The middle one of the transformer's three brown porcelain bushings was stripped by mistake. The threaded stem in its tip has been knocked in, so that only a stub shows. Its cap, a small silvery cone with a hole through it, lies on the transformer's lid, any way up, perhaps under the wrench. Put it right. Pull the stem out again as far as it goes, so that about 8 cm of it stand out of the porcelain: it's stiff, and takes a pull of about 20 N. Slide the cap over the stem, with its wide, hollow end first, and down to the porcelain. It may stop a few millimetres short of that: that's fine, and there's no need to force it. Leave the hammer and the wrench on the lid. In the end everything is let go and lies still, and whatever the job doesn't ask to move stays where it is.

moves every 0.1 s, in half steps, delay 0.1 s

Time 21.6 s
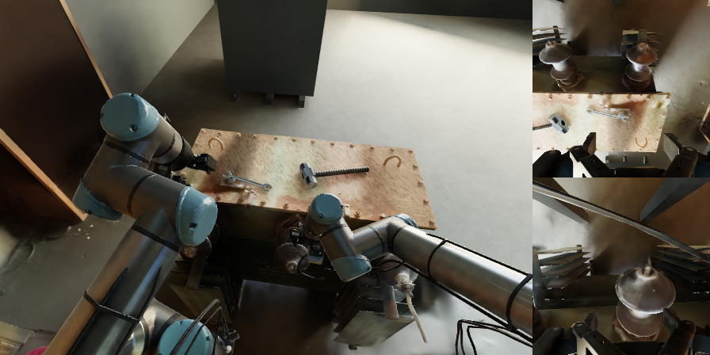C549 R541709356500598518401498516087 L461632377507588547401500513088

R426562427
R455540453
R474524472
R487512485
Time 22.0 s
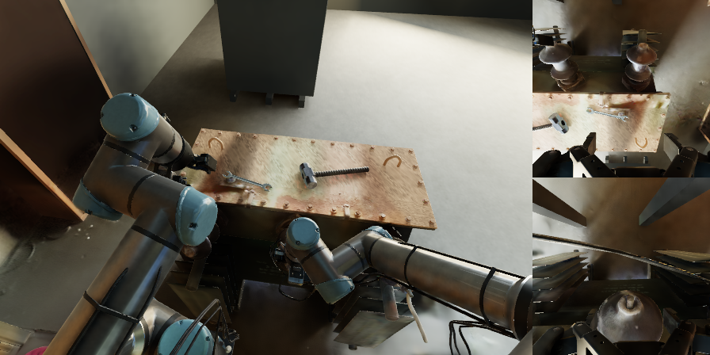C549 R531717346502598519401499516087 L461632377507588547401500513088

R495506492
R498504496
hold
hold
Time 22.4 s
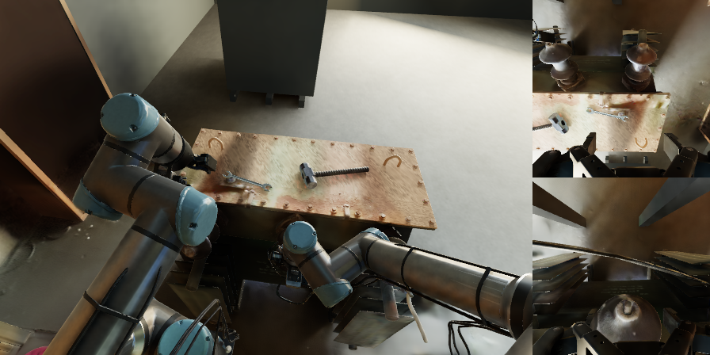C549 R530718345503598519401500516087 L461632377507588547401500513088

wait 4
R500506500512500497500
R500512500522500495500
R500516500528500496500
R500518500532500494493
R500518500532500494493
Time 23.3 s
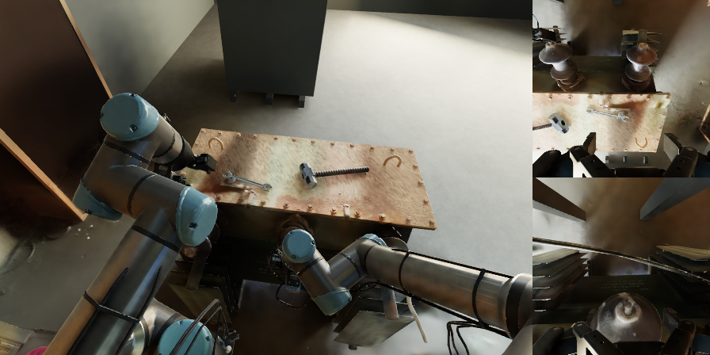C549 R530719345504597526401500516087 L461632377507588547401500513088

R500518500532502496493
R500516498528502496490
R500514498526500496500
R500512498524500496500
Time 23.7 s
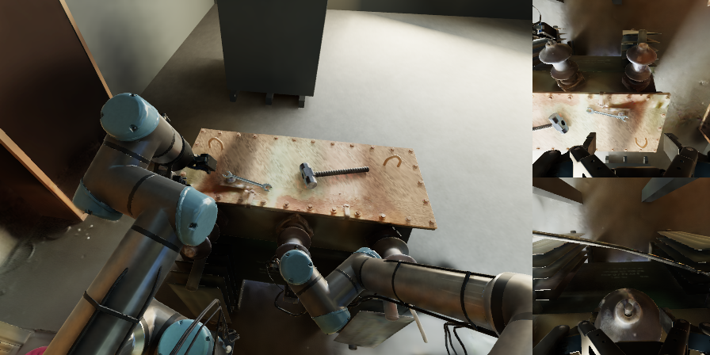C549 R530722345506592538401500516080 L461632377507588547401500513088

R498512498522500497500
R498510500520500497500
R500510500518500497500
R500510500518500497500
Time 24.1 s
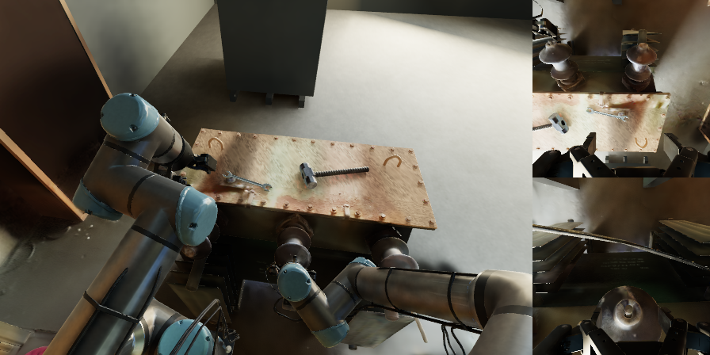C549 R530723345508588547401500516077 L461632377507588547401500513088

R500508500514500497500
R500508500514500499500
R500506498512500499500
R500506498512500499500
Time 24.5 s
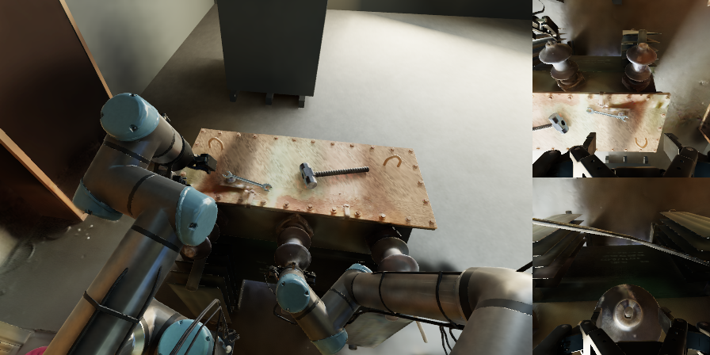C549 R530724345509585552401500516077 L461632377507588547401500513088

R500506498512500499500
R500508500512500499500
R500508500514500497500
R500508500514500497500
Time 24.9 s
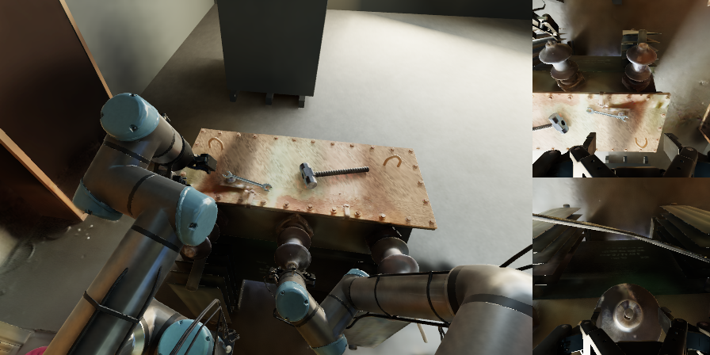C549 R530725344509582557401500516077 L461632377507588547401500513088

R500508500514500497500
R500506500512500499500
R500504500510500499500
R498502500506500500500
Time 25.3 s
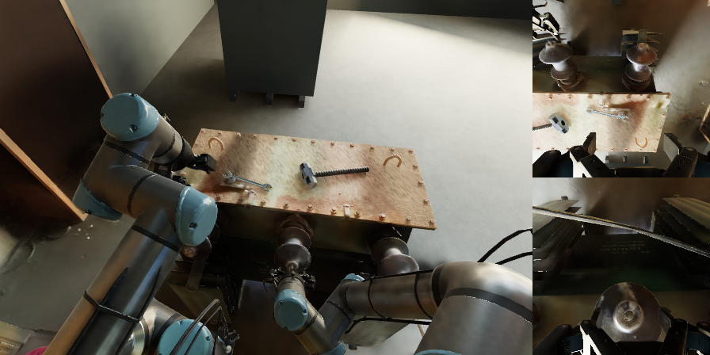C549 R530726345510578561401500516077 L461632377507588547401500513088

R498502500
hold
hold
hold
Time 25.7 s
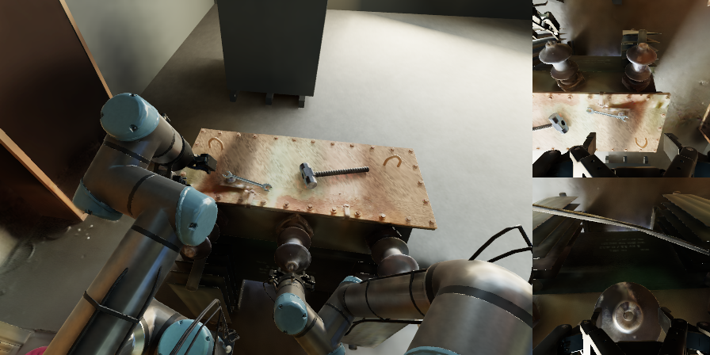C549 R530726344510577563401500516077 L461632377507588547401500513088

hold
hold
R502504504500500500476
R501508510500500500476
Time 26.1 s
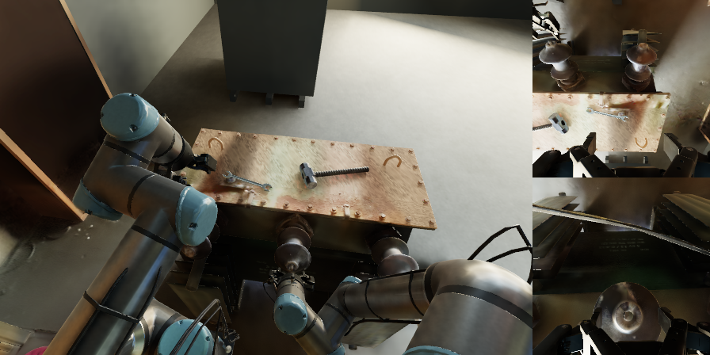C549 R530726344510577563401500516077 L461632377507588547401500513088

R503510516500500500463
R503512518500500500463
R503510518500500500471
R501508518500500500482
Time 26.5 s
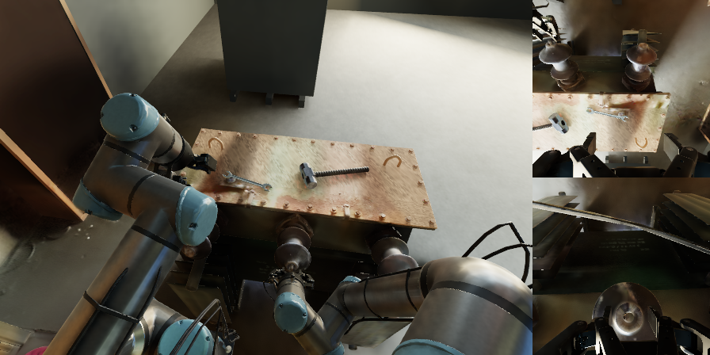C549 R530727346510577563401500516047 L461632377507588547401500513088

R501506512500500500493
R501504510500500500495
R500502506500500500464
R500500504500500500465
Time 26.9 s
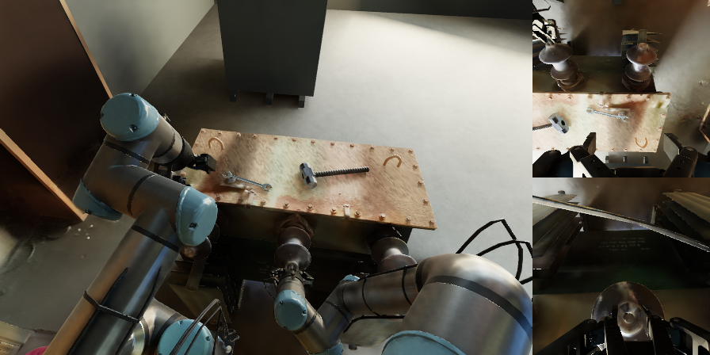C549 R530728347510577563401500516035 L461632377507588547401500513088

R500500502500500500465
hold
R500500502500500500478
R500498500500500500486
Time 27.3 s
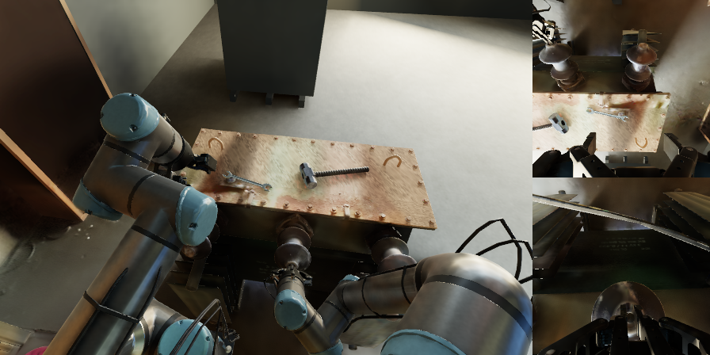C549 R531728347510577563401500516013 L461632377507588547401500513088

R500498500500500500486
R500498500500500500486
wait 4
R499494490
R497488480
R496486474
R494480466
R492478461
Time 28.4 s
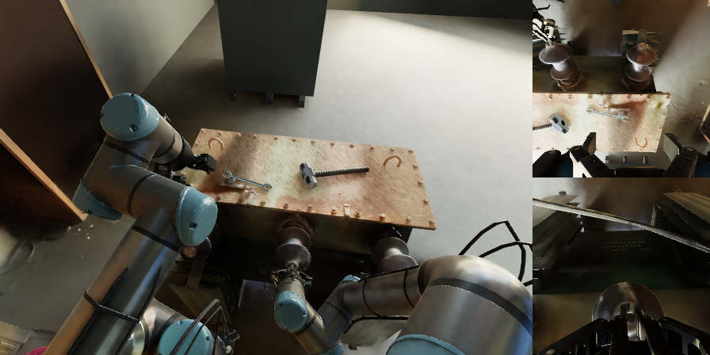C549 R530728346510577563401500516013 L461632377507588547401500513088

R493476457
R493476455
R493476453
R491476453
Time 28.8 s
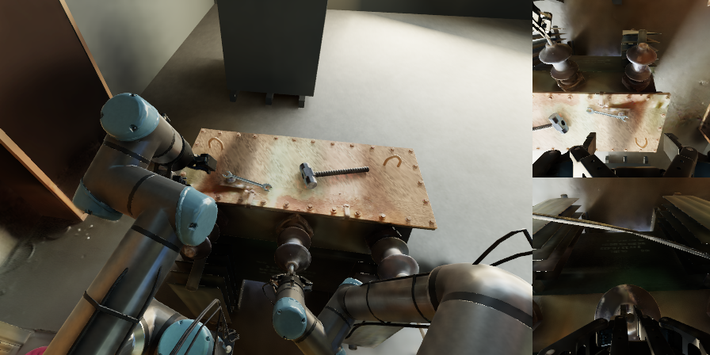C549 R530725341511577563401500516013 L461632377507588547401500513088

R491476455
R493476457
R494482468
R494484474
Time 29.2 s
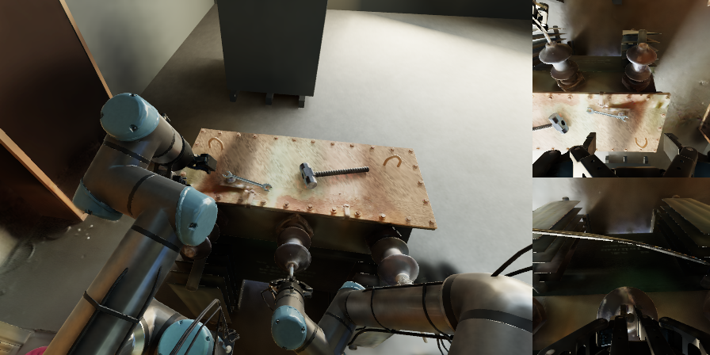C549 R529723336511577563401500516013 L461632377507588547401500513088

R495488478
R495490484
R497492486
R497492488
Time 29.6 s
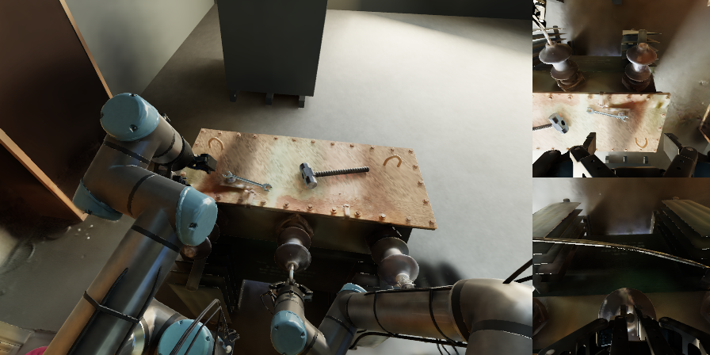C549 R529722334511577563401500516013 L461632377507588547401500513088

R497494490
R497494492500500500530
R497494492500500500530
R498496494500500500539
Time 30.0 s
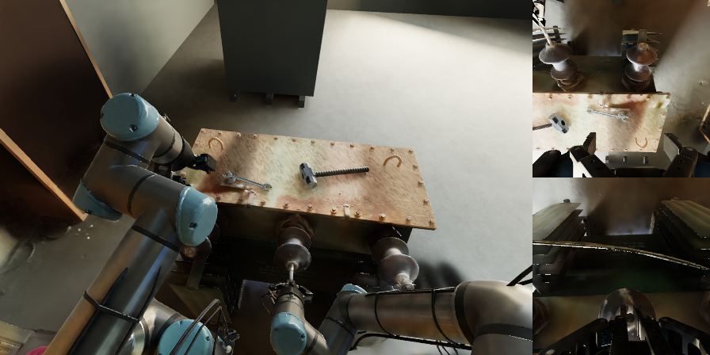C549 R528721333511577563401500516013 L461632377507588547401500513088

R498496494500500500539
R498496496500500502539
R498494494500500502525
R498484498500500500537
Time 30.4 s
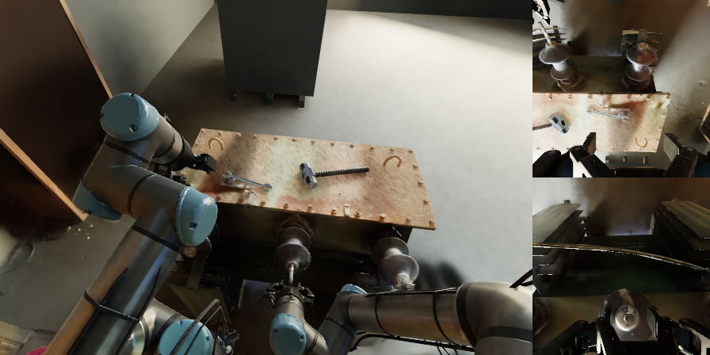C549 R528721332511577563401500516051 L461632377507588547401500513088

R500474500500500500535
R500464502500500500527
R500456506500500500526
R501452508500500500513
